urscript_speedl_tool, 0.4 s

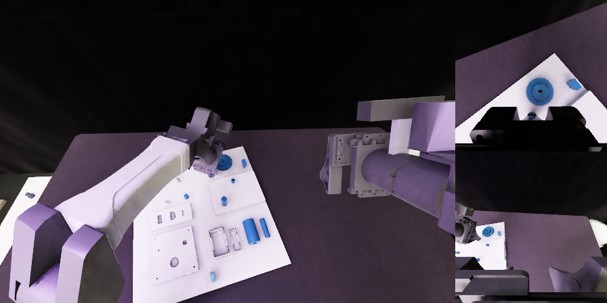R 220 346 185, -4 67 74, 100 -1 6, 74. L -69 535 304, 16 89 43, 93 1 -37, 12. Camera 565, -2 81 58, 100 3 0

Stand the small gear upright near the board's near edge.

speedl(in_tool([0.000, 0.000, 0.000, 0.00, 0.00, 0.00]), a=5) # right
rq_move(0) # right
speedl(in_tool([-0.071, 0.019, -0.126, -0.03, -0.02, 0.06]), a=5) # left
rq_move(255) # left
